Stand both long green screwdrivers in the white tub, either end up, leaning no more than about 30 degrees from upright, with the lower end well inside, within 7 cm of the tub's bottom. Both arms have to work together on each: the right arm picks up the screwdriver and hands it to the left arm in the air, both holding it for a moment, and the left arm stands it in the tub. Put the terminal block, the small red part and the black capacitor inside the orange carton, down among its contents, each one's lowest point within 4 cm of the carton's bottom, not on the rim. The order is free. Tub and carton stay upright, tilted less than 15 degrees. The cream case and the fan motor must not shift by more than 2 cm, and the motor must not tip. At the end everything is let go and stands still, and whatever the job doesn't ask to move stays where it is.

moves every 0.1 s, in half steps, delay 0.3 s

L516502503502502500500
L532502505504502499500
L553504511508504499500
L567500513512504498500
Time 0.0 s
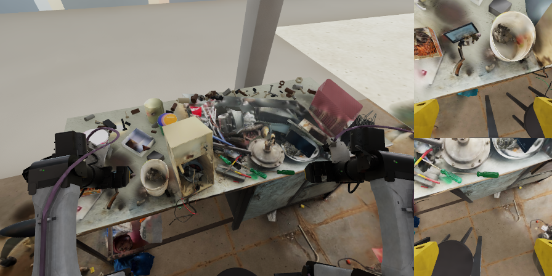C548 R601641341499588547600499504094 L423642333498588547600498507095

L573496514516502499500
L570494516519500497500
L568494519519498497500
L565496521519498497500
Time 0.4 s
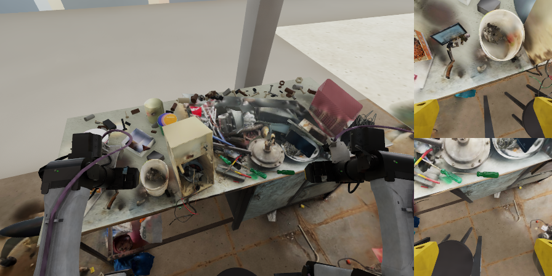C548 R601641341499588547600499504094 L434644335502588548600497500095

L567496523519498497500
L569498522519498497500
L571498522519496497500
L573498522519496497500
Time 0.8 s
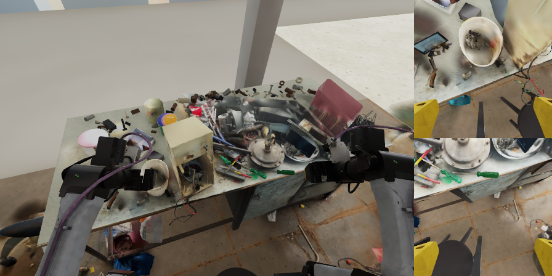C548 R601641341499588547600499504094 L447645337506585553600497494095

L575500525519496495500
L577506527519496495500
L553506525515494496500
L555510525513492496500
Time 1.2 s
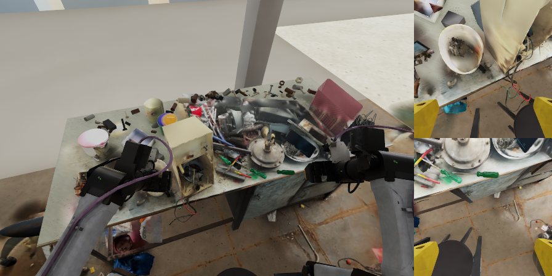C548 R601641341499588547600499504094 L459647338509582557599496490095

L560510526515494496500
L561512522512496498500
L565516523512496498500
L567518525513496496500
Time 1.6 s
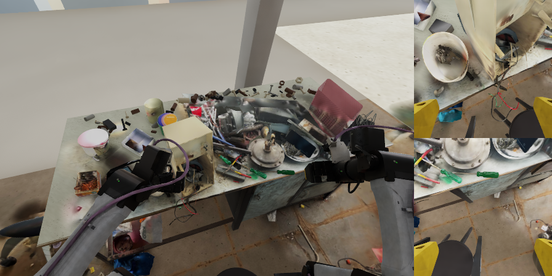C548 R601641341499588547600499504094 L469649340510579561599496489095

L577520525515498496500
L581526526515498496460
L581526528515498496460
L581528528515496496465
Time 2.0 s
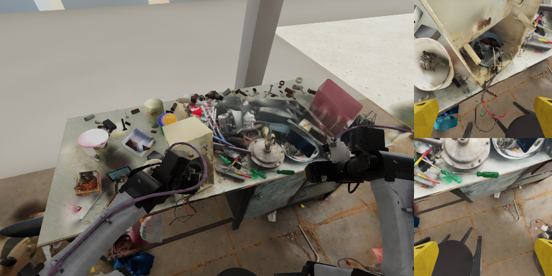C548 R601641341499588547600499504094 L482653342513576564599496485095

L557516524513496496485
L557520524515496494492
L558526526515498494500
L573536526515500494500
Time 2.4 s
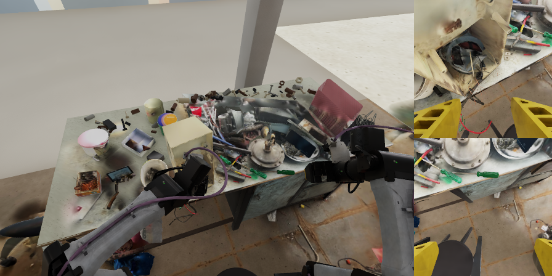C548 R601641341499588547600499504094 L495659344515574566598497482042

L561532524513500496500
L558534526515500496500
L558534528517500495500
L568542530519502495500
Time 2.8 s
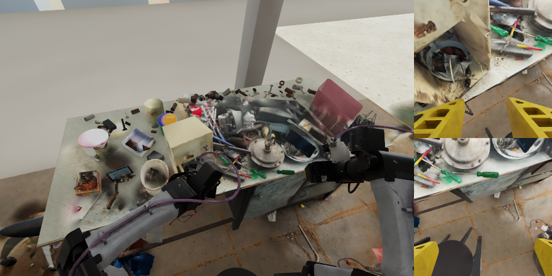C548 R601641341499588547600499504094 L503664346516571569598497480042

L555536525515502496500
L550538527515504496500
L552538531519504495500
L556546532521506495500
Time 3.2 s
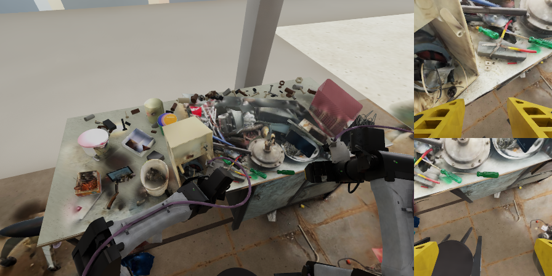C548 R601641341499588547600499504094 L512672349518568571598497478042

L560560530521508497500
L558562532521510497500
L551548533521508495500
L551546533521508493500
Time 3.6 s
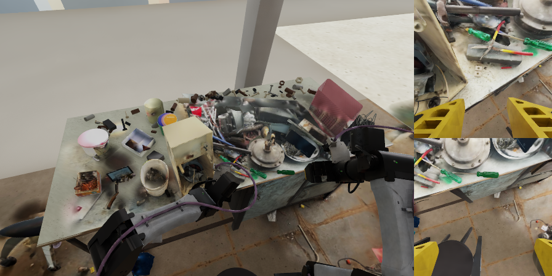C548 R601641341499588547600499504094 L520682353521563574597497475042

L553548533523508494500
L546540528521508493500
L542544525519508495500
L538536525519508495500
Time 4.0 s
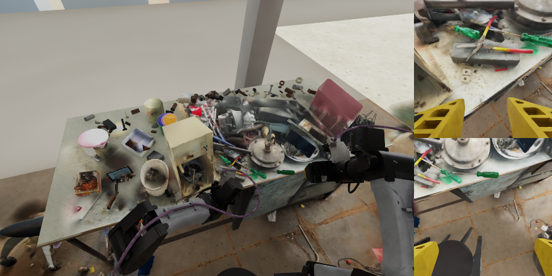C548 R601641341499588547600499504094 L526691357525559577596498471042

L540530525519508495500
L529520519515506496500
L527512521513504496500
L527502523511504496500
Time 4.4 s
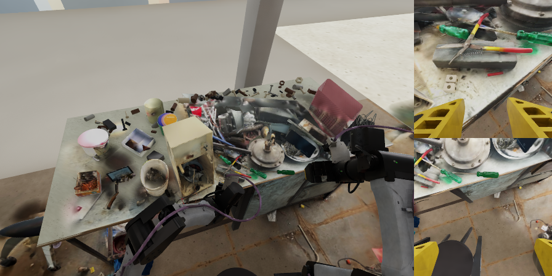C548 R601641341499588547600499504094 L531700360528554580594499467042

L526504525509502495500
L524504524509502497500
L523502522507502495500
L521500522507502495500
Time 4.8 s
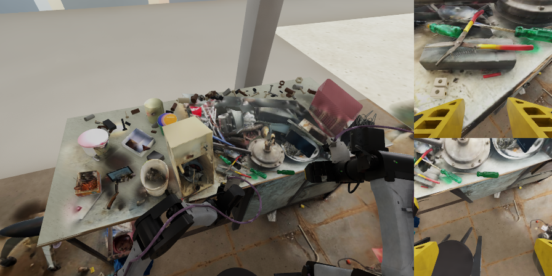C548 R601641341499588547600499504094 L533705362530551581594500465042

L521500522507502495500
L520502524507502497500
L517500521507502497500
L511498516505502497500
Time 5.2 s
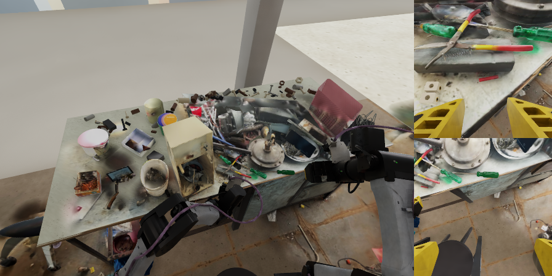C548 R601641341499588547600499504094 L536707364531550581594500465042

L508494513
L508494513
L508494513
L506494513
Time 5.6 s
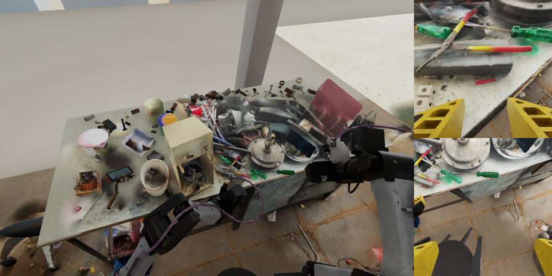C548 R601641341499588547600499504094 L537708365531549581593501464042

L506494511
L503498507
L504500503
hold
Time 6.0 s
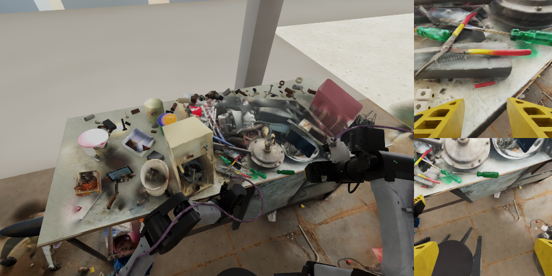C548 R601641341499588547600499504094 L537707366532548582593500464042

hold
hold
hold
L504508511
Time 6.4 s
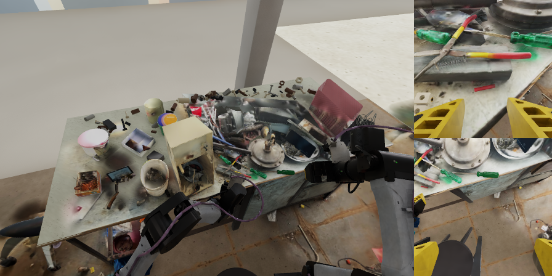C548 R601641341499588547600499504094 L538707366532547582593500464042

L507516519
L505518519
L501520516
L504514515
L507510517
L506510515
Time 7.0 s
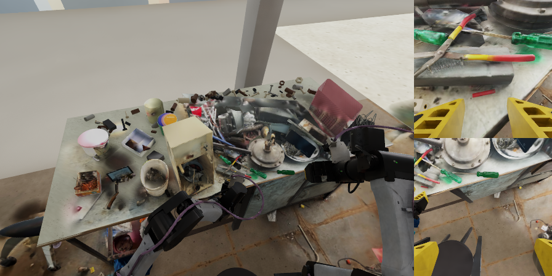C548 R601641341499588547600499504094 L539709369532547582593500464042

L504512515
L502512512
L504512513
L503508509
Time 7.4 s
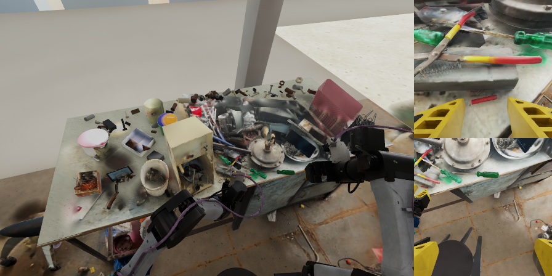C548 R601641341499588547600499504094 L540711371532547582593500464042

L501506506
hold
hold
hold
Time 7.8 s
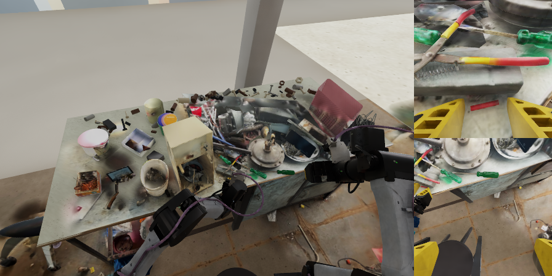C548 R601641341499588547600499504094 L540712373532547582593500464042

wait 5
L500502500
L500502502
L501504504
L501504506
L501504504
L500504502
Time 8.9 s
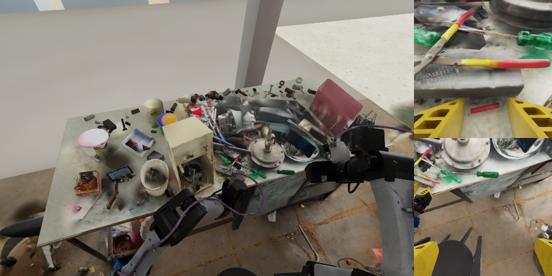C548 R601641341499588547600499504094 L541712374532547582593499464042

L498504500
L498504500
L498504500
L498504500
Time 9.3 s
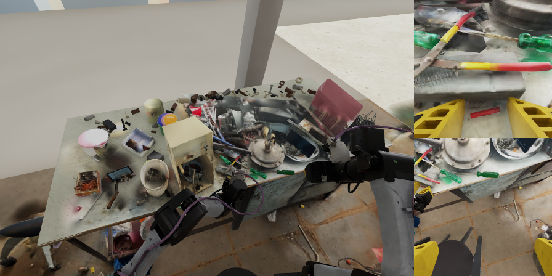C548 R601641341499588547600499504094 L541712375533546582593499464042

L498504500
L498504500
L498504498
L498504498
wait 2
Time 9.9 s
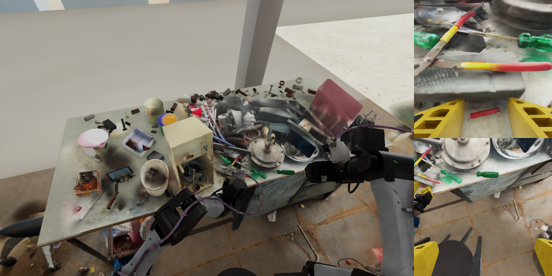C548 R601641341499588547600499504094 L541712375532547582593500464042

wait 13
L498504500498500502482
L498504500500500502482
L500502498500500502490
L503502496
L503502496
L503502496
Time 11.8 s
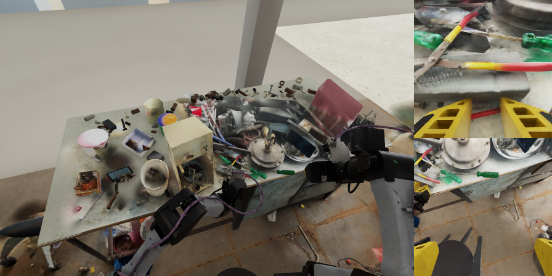C548 R601641341499588547600499504094 L540713375531547583594500465028

L503502496498500502507
L503502496
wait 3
L495484491
L492464485
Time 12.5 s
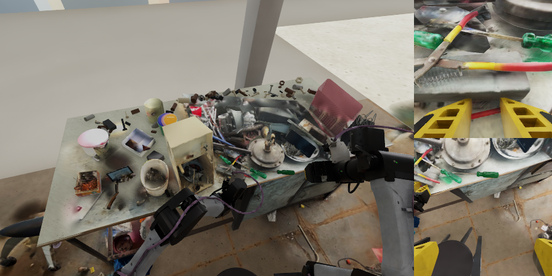C548 R601641341499588547600499504094 L540713375531547583594500465028

L481442470497502504500
L468420460497504506500
L461400455499504506500
L464382460503506505500
L464374461506508503500
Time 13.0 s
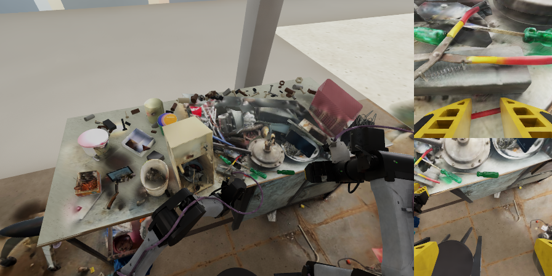C548 R601641341499588547600499504094 L537712373530551581593503464028

L462378461506508503500
L456386458503510507500
L452392458503510509500
L446394457500510510500
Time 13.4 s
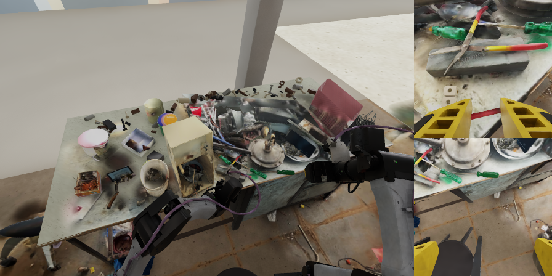C548 R601641341499588547600499504094 L530703365528557577592507461028

L444394456500508510500
L439394453500508510500
L433394450500508512500
L419394448497510516500
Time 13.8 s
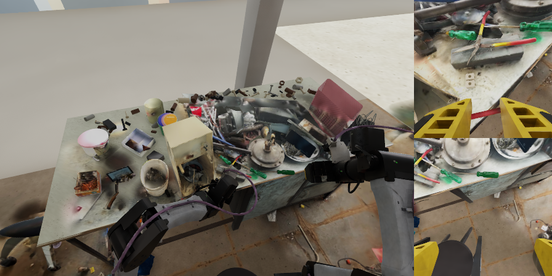C548 R601641341499588547600499504094 L522691358528561574589512456028

L409392448497510518500
L399392449497510520500
L397390448497512520500
L403398459497512516500
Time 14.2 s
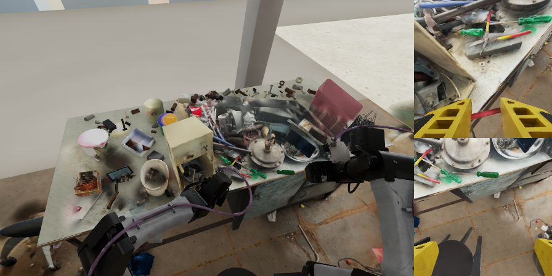C548 R601641341499588547600499504094 L513678350526566570586518451028

L408408470500512512500
L413422475500510512500
L438438482503510509500
L439438490503510507500
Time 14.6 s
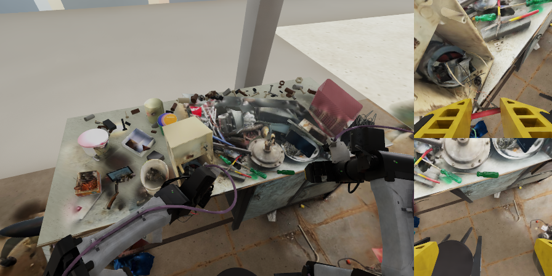C548 R601641341499588547600499504094 L497666342522573565581524446028

L432438497505510505500
L437438502508508501500
L435436501510510502500
L433436503512512502500
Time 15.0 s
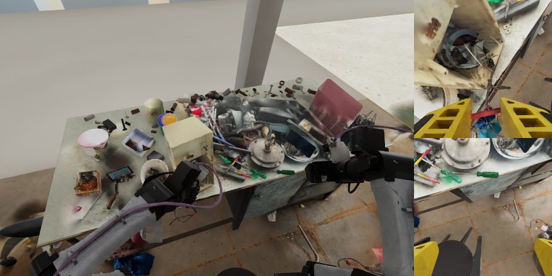C548 R601641341499588547600499504094 L485662340517579559577527442028

L448442506512510500500
L447448511514510500500
L446452517514512500500
L435458526514510500500
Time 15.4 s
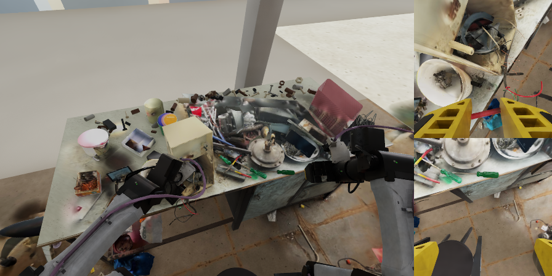C548 R601641341499588547600499504094 L473660340514581556575529440028

L430458531514510500500
L436460534516512501500
L437462536516514501500
L437472540516514503500
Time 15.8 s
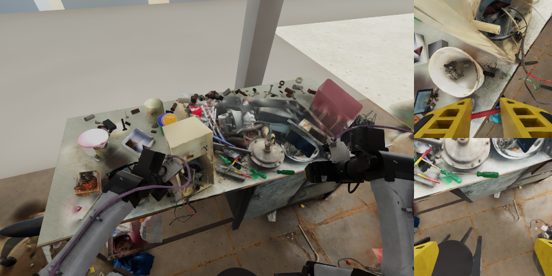C548 R601641341499588547600499504094 L461660342511583554573529439028

L436480546516514503500
L457476539516514503500
L456474545518514503500
L449472552520514503500
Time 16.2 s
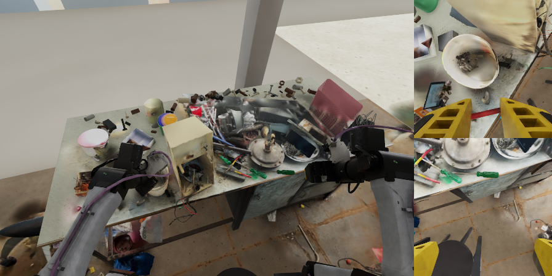C548 R601641341499588547600499504094 L449661346511585552572529438028

L453468549522510502500
L445472550522510504500
L443474549521512506500
L439476551521512508500
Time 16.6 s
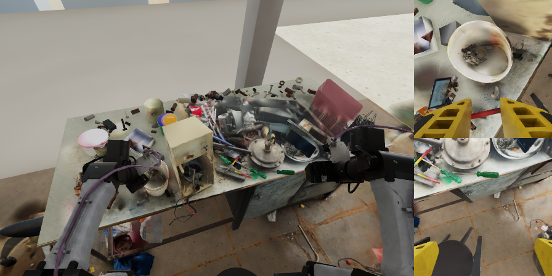C548 R601641341499588547600499504094 L439664350511586549570528435028

L428480553521512510500
L429480551518514511500
L424480552520512512500
L421482550518512513500
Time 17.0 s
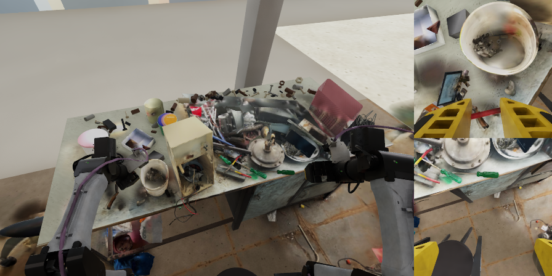C548 R601641341499588547600499504094 L429668354511587548569528433028

L421486546518514513500
L419486547518514515500
L438480540518512513500
L437482536516512515500
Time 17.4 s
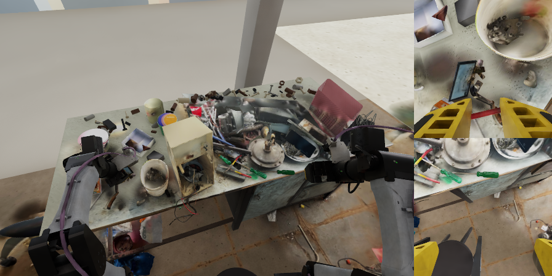C548 R601641341499588547600499504094 L416672358509588546566529431028

L431484535516512515500
L417492537515512517500
L432490531514510514500
L434490530513512516500
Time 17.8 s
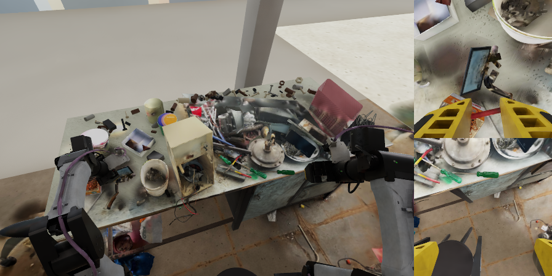C548 R601641341499588547600499504094 L406676361507589545562531428028

L430488531513514518500
L413492532513512520500
L426490528511510516500
L427494524511510518500
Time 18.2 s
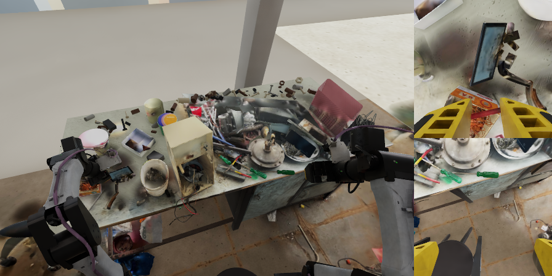C548 R601641341499588547600499504094 L396680362505590543559532426028

L423494524511512520500
L411498524509510522500
L423494522509508520500
L423498522509508522500
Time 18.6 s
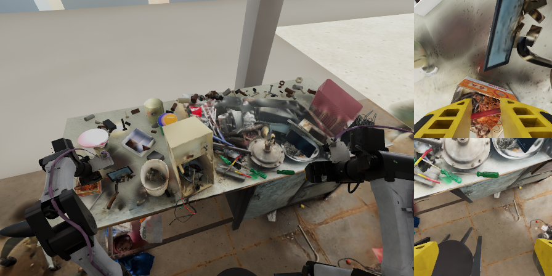C548 R601641341499588547600499504094 L385684364503591542554534423028

L421500521506510523500
L411502524506510523500
L416518518507508521500
L433526515507506519500
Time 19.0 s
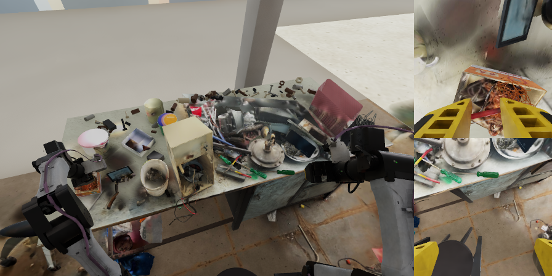C548 R601641341499588547600499504094 L375689365500591540550535421028

L455516515507504517500
L469514517510504516500
L477518514508502512500
L480522511509502510500
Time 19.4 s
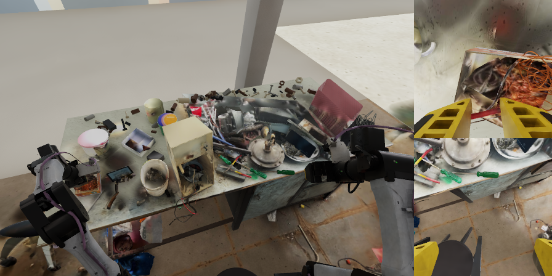C548 R601641341499588547600499504094 L365696365497592539545536419028

L480512511509500510500
L482508509509500510500
L482502511509500510500
L482502511507500509500
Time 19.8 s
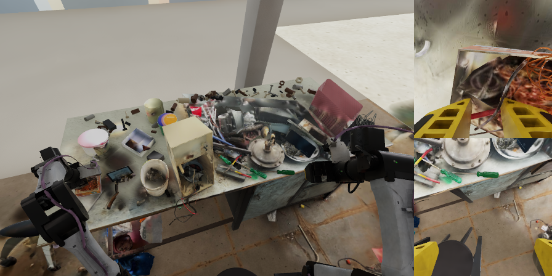C548 R601641341499588547600499504094 L364701366496592540543537418028

L482504511507498507500
L482508509507498507500
L485510508507498507500
L485504508507500507500
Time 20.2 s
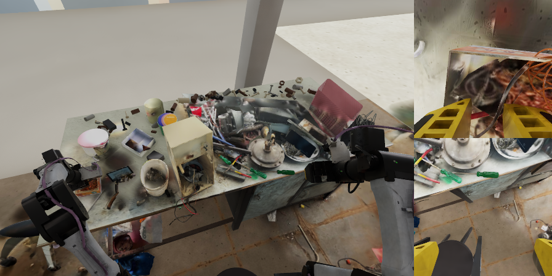C548 R601641341499588547600499504094 L363703366495591540543539418028

L485498508507500507500
L484490510507498507500
L485490508507498507500
L485490508505498507500
